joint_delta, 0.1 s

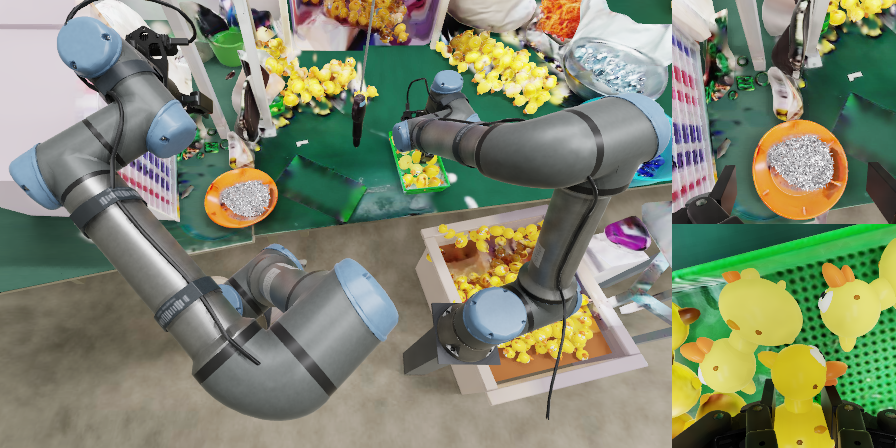R joints -70 -112 -109 -49 90 -67, 568 -243 32, 0 0 -100, 100 -7 0, 33. L joints -45 -54 -110 -84 71 39, 376 370 418, 48 1 -88, 2 -100 0, 88. Camera -189 39 1001, 46 1 -89, 1 -100 0

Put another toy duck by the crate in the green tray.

R500499499502500500471
